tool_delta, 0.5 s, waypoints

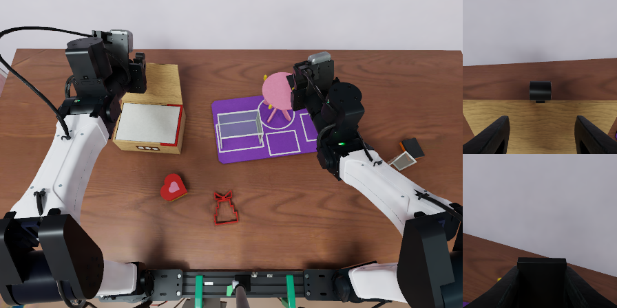R 173 540 417, -22 16 96, 96 -12 24, 29. L -230 542 433, 7 52 85, 100 1 -8, 45. Camera 793, 1 94 35, 100 -1 0

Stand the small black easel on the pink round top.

R468485535489518515471 L500500500500500500501
